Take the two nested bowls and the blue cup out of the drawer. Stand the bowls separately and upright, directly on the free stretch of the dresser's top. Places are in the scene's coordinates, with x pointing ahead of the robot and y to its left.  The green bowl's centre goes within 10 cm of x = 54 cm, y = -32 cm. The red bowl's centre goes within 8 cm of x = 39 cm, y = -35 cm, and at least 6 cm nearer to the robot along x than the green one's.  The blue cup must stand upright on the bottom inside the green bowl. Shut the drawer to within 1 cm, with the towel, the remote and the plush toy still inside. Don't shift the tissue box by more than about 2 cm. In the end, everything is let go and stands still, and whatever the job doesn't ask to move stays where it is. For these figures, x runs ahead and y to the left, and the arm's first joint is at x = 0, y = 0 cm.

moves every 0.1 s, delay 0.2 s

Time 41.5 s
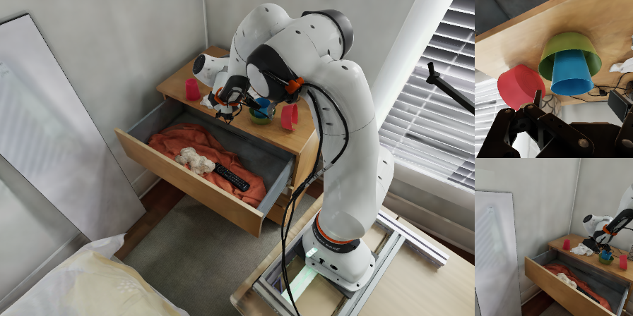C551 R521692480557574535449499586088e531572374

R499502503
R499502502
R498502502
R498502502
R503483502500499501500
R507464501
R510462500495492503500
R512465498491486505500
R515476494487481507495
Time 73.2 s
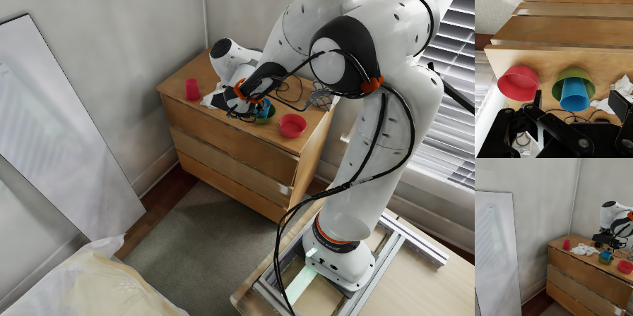C551 R515680456529591531418507556088e554556356

hold
hold
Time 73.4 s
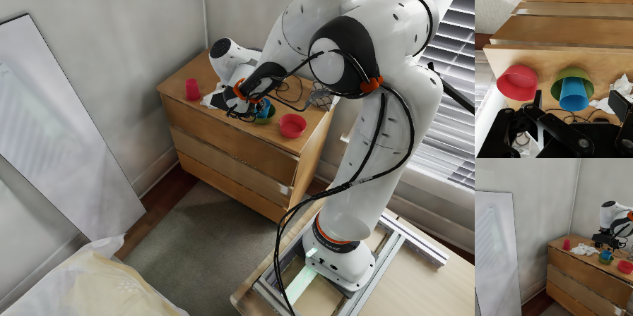C551 R515680456529591531418507556088e554556356

done
